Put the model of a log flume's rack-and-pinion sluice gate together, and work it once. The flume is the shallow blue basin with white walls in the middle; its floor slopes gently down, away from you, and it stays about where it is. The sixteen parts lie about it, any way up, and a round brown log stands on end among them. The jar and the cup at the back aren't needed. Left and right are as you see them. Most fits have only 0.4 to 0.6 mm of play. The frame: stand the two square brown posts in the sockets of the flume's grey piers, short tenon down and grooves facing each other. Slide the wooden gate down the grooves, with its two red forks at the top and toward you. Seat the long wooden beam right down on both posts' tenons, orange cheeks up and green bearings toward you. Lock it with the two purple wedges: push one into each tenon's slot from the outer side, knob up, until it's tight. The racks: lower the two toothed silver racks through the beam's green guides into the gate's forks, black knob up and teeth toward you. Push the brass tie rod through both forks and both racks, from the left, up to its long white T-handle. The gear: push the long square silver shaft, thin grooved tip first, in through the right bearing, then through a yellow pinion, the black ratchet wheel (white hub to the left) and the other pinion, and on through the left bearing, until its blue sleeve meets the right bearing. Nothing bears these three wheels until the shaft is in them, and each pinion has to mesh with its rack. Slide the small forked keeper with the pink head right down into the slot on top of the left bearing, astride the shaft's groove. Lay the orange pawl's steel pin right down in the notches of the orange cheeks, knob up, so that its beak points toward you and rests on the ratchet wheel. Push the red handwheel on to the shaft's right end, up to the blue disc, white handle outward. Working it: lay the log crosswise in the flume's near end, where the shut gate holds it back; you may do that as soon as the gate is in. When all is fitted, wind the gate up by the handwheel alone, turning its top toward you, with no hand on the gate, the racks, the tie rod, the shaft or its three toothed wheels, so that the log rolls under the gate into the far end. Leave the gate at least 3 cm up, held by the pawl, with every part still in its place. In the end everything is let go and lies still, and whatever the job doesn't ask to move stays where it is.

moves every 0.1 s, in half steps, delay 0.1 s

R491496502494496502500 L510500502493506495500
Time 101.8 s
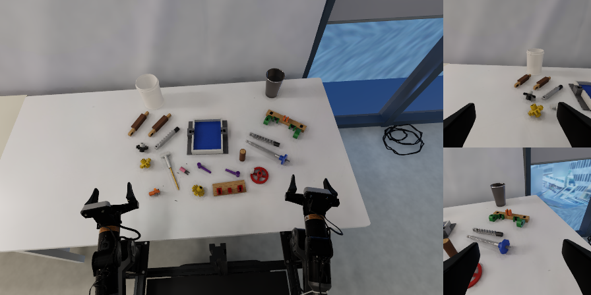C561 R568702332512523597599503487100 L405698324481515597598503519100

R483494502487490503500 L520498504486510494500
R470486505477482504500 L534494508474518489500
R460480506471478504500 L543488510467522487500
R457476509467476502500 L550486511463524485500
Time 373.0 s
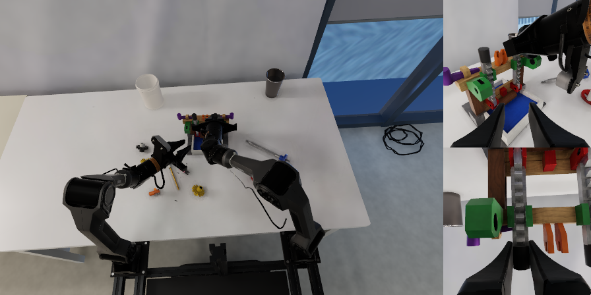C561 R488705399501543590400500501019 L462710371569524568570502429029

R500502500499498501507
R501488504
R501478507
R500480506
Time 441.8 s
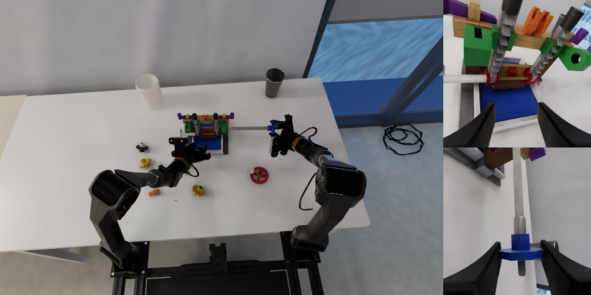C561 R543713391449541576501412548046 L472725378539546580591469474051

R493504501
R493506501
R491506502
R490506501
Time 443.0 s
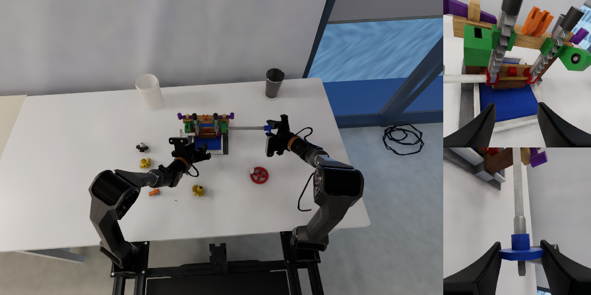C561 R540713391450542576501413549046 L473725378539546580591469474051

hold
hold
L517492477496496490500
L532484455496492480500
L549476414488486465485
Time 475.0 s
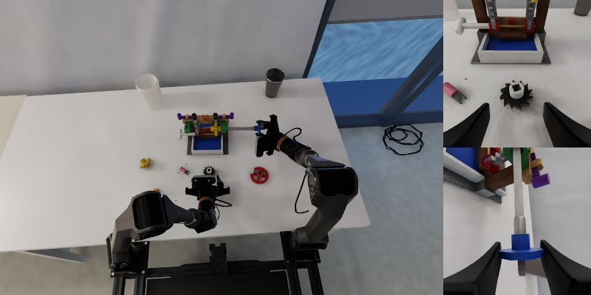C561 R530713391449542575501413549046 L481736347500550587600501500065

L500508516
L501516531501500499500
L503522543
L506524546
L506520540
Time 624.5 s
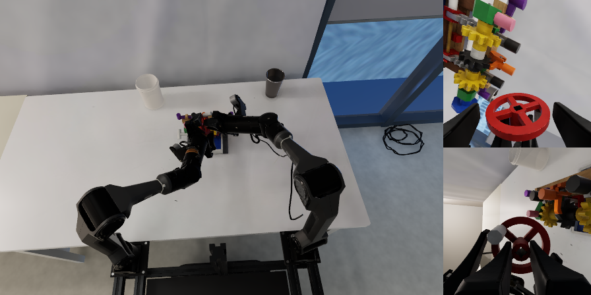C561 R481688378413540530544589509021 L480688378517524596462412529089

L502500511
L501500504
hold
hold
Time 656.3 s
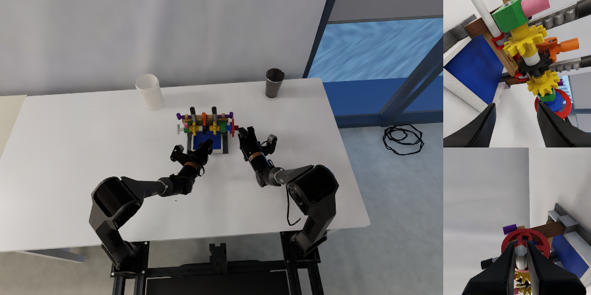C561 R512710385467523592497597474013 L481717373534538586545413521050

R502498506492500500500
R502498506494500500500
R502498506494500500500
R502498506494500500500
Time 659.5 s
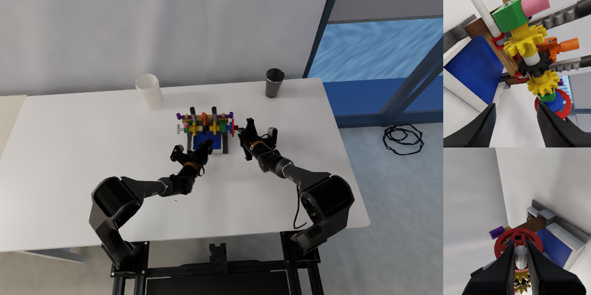C561 R512710385465549580500585447013 L481717373534538586545413521050

R501496504
R501496504
R501496504
R501498504
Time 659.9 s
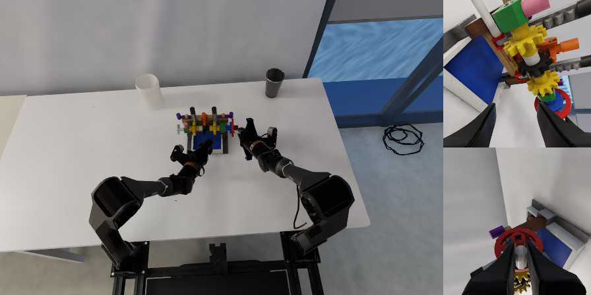C561 R512710385465549580500585447013 L481717373534538586545413521050

R503498503
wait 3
R501498501497502500500
hold
R500502500
R499506499499500499500
R499508496501500499500
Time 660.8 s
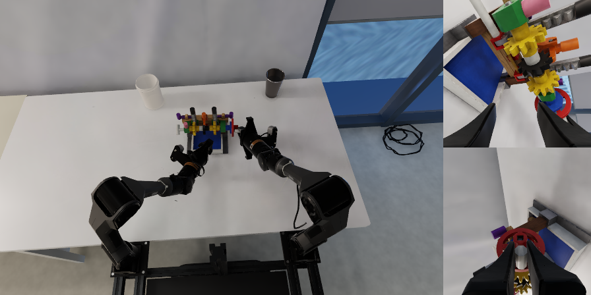C561 R512710385465549580500585447013 L481717373534538586545413521050

R499508496504500499500
R499510496
R499514496504500499500
R498514494504500499500
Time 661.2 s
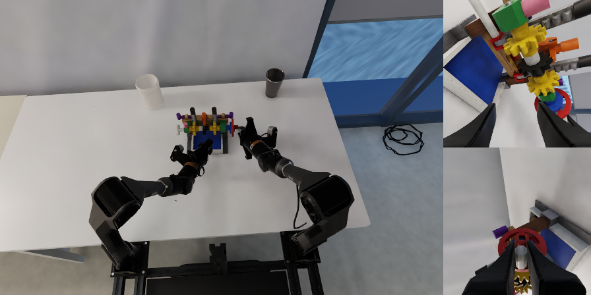C561 R512709386465547581500587450013 L481717373534538586545413521050

R499516493504500499500
R499516493504500499500
R499518493504500499500
R499518493504498499500
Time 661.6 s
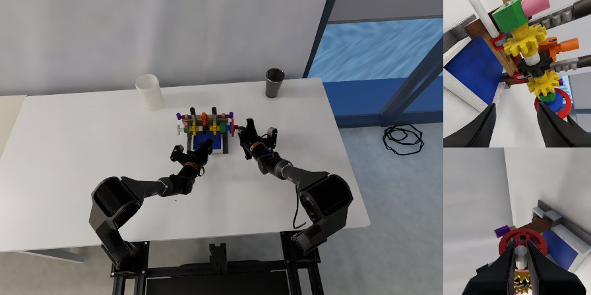C561 R512709386465543583500589453013 L481717373534538586545413521050

R498520491
R498522491501500499500
R498522491501500499500
R498524491503500497500
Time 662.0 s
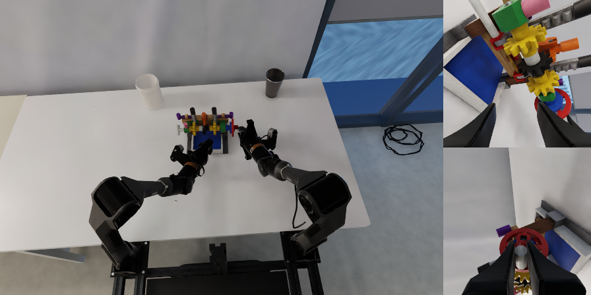C561 R512709386465540585499590457013 L481717373534538586545413521050

R498524491
R498526491500498497500
R498528491500498497500
R498528491
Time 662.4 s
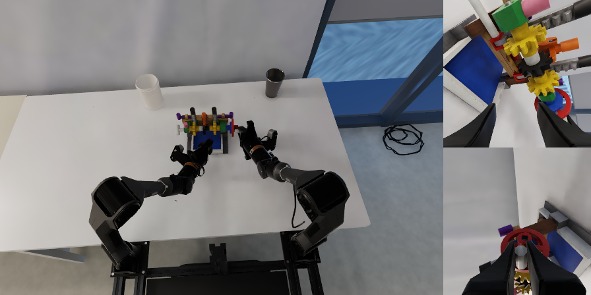C561 R512709386465536587499592461013 L481717373534538586545413521050

R496530490499498496500
R496530490499498496500
R496532490499498496500
R496534490499498496500
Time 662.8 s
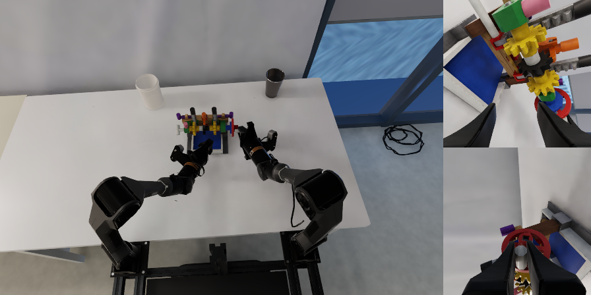C561 R512709386465532588498594465013 L481717373534538586545413521050

R498534489
R498536489498498494500
R496538490498498494500
R496538490
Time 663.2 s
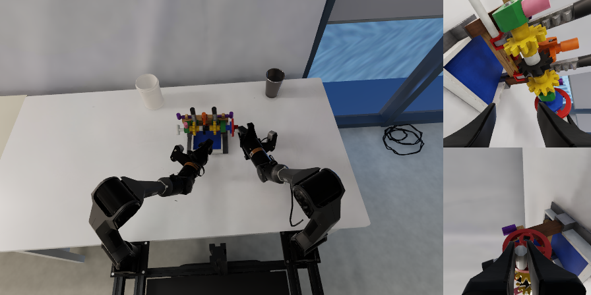C561 R512709386465528589498595469013 L481717373534538586545413521050

R496540490496498496500
R497542487496498496500
R497542487495498494500
R497544487495498494500
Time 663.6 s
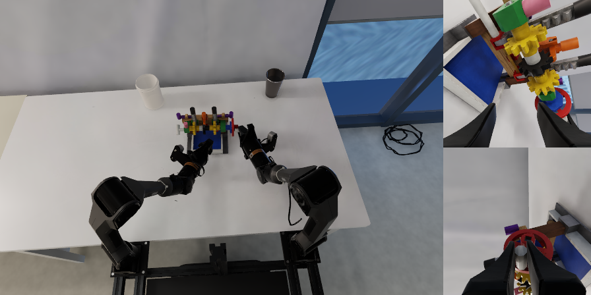C561 R512708386465523591497597475013 L481717373534538586545413521050

R497546487492498494500
R497546487493498493500
R495548488492498494500
R495548488492498494500
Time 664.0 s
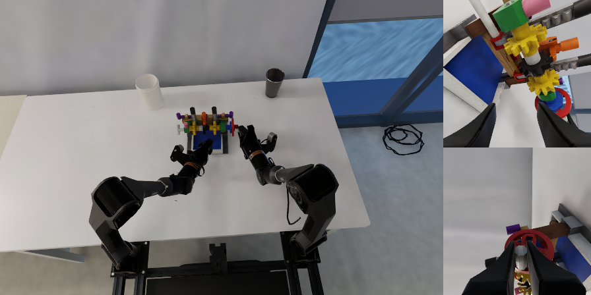C561 R512708387466520592497598478013 L481717373534538586545413521050

R495550488492496494500
R497552487492496494500
R497554487491496492500
R497554487488496492500
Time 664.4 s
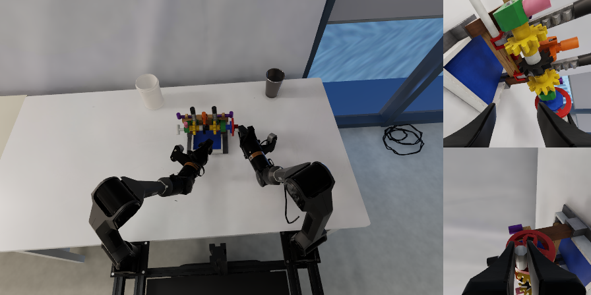C561 R512708387466515593497598483013 L481717373534538586545413521050

R497554487485498492500
R497554487483498493500
R497554487483496493500
R497554487483496493500
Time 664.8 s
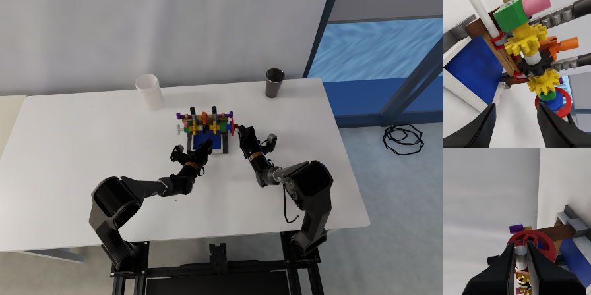C561 R512708387466514593496599484013 L481717373534538586545413521050

R497554487482496492500
R497554487482496492500
R497554487482496492500
R497554487482496492500
R497554487482496492500
R497554487482496492500
R497554487482496492500
R497554487482498492500
R500500500500500500500
hold
R500506500
R500506500
R501502499
R503500497497502500500
R503500497494502500500
R503500497492502500500
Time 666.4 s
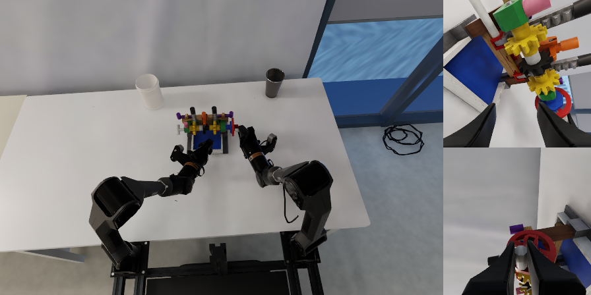C561 R512708387466514593496599484013 L481717373534538586545413521050

R503500497490500498500
R503500500492500500500
R503500500492500500500
R503500500492502500500
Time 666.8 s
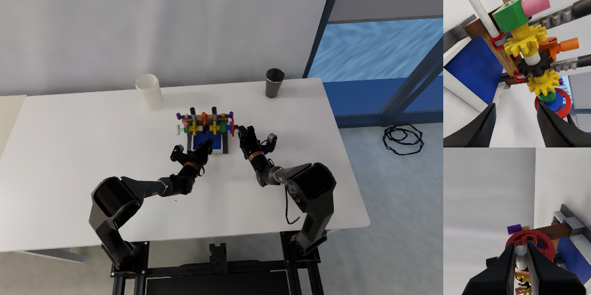C561 R512708386466518592497598480013 L481717373534538586545413521050

R503500500492500500500
R503500500492500500500
R503498500492500500500
R503498500492500500500
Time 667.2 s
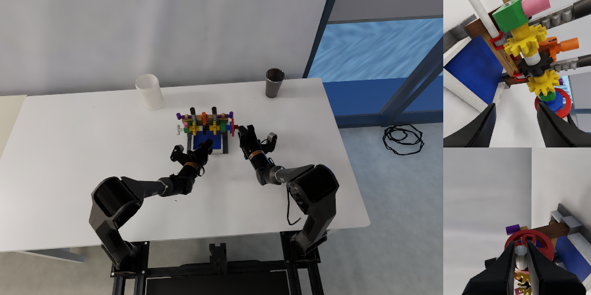C561 R512708386466521592497597476013 L481717373534538586545413521050

R503500500492500500500
R503498500492500500500
R503498500490500501500
R503498500490500501500
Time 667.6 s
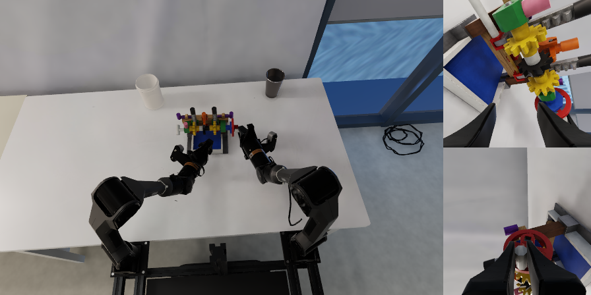C561 R512709386466526590498596471013 L481717373534538586545413521050

R503498500492500500500
R503498500492500500500
R503498500492500500500
R503498500492500500500
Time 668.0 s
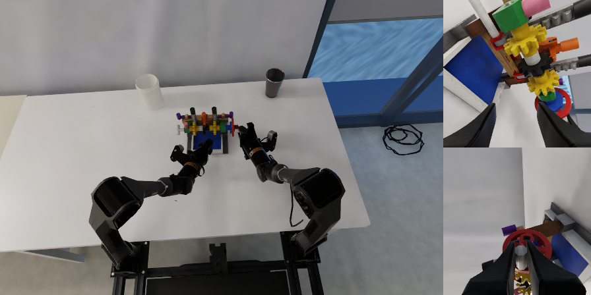C561 R512709386466530589498595468013 L481717373534538586545413521050

R503498500492500500500
R503498500492500500500
R503498500492500500500
R501498499493500501500
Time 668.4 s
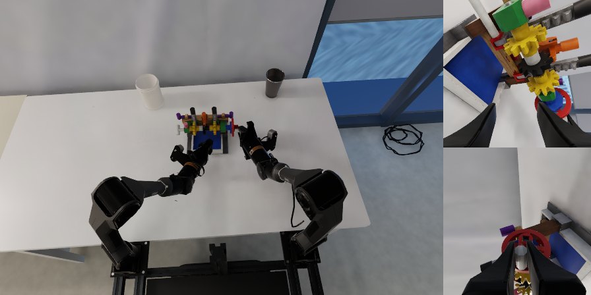C561 R512709386466534587499593463013 L481717373534538586545413521050

R501498499493500501500
R503498500493500501500
R501498499492500500500
R501498499492500500500
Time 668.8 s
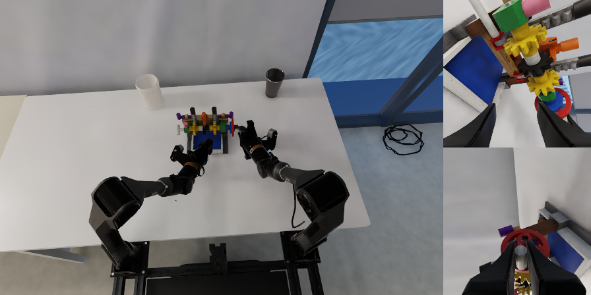C561 R512709386466537586499592460013 L481717373534538586545413521050

R501498499492500500500
R501498499492500500500
R501498499492500500500
R501498499492500500500
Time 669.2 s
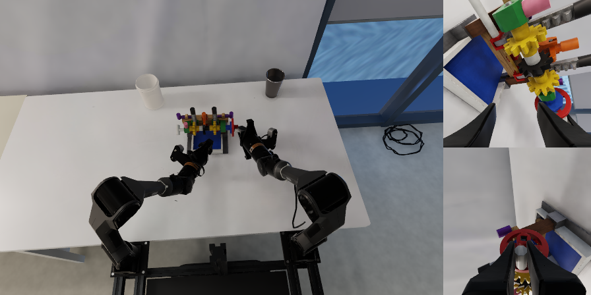C561 R512709386466541585499590456013 L481717373534538586545413521050

R501498499492500500500
R501498499490500501500
R501498499491500502500
R501496499493502501500
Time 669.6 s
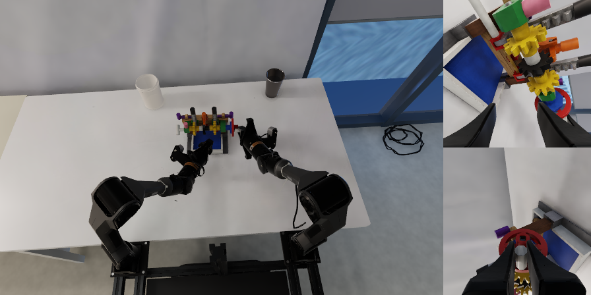C561 R512709386466545583499588452013 L481717373534538586545413521050

R500496500493500501500
R501496499492500500500
R501496499492500500500
R501496499492500500500
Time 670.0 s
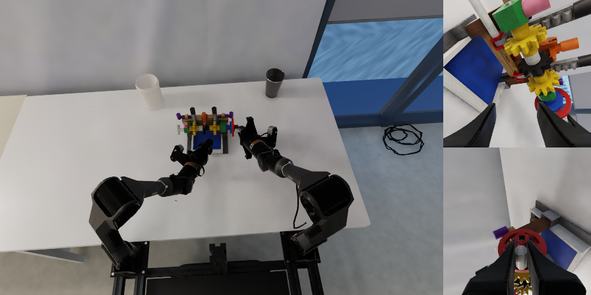C561 R512709386466548581500586449013 L481717373534538586545413521050

R500498497493500501500
R500498497493500501500
R501496499493500501500
R500496500492500500500
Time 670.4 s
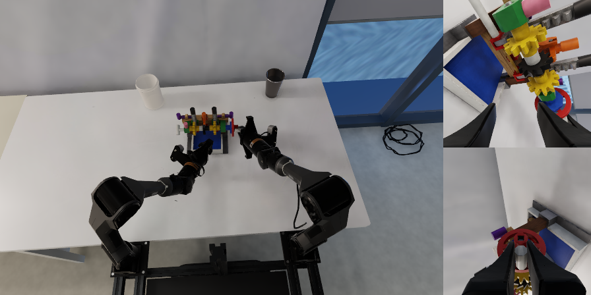C561 R512709386466552578500583445013 L481717373534538586545413521050

R500496500492500500500
R500496497492500500500
R500496497
R500496497
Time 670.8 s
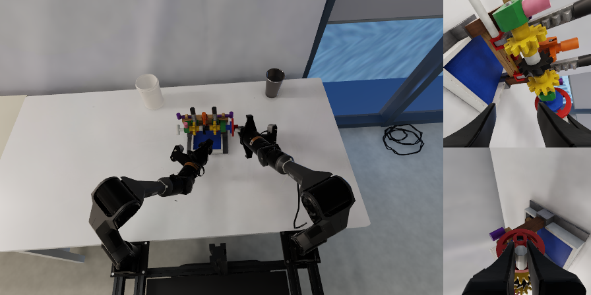C561 R512709386466555576500581442013 L481717373534538586545413521050

R500496500
R500496500
R500496500
R500496500
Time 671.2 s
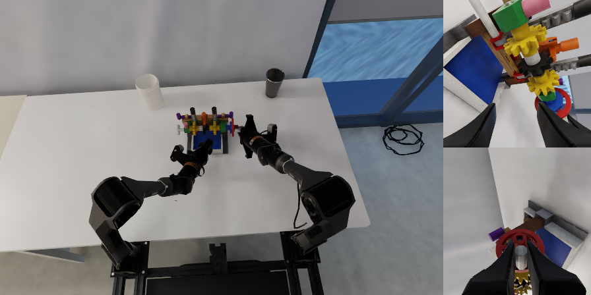C561 R512709386466556576500581441013 L481717373534538586545413521050

hold
hold
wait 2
R499498499
R499502499504500502500
